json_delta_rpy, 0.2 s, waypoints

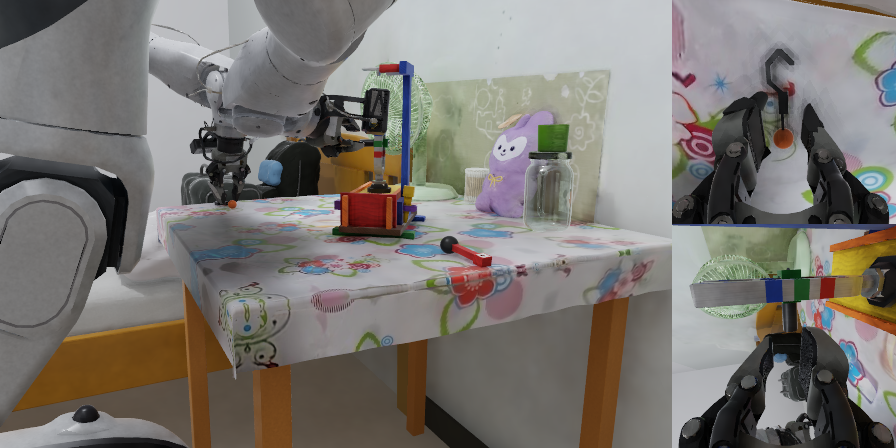R 409 49 168, 85 47 -26, -19 -19 -96, 21. L 252 380 23, -4 25 -97, 98 20 1, 26. Camera -22 -813 207, 41 89 -20, 91 -42 0

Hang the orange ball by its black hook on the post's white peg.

{"right": {"position": {"x": -0.2, "y": 0.2, "z": -0.1}, "rotation": {"roll": 0.0, "pitch": -0.1, "yaw": 0.0}}, "left": {"position": {"x": -3.4, "y": 2.6, "z": -10.8}, "rotation": {"roll": -0.5, "pitch": 0.4, "yaw": 0.5}, "grip": 0.19}}
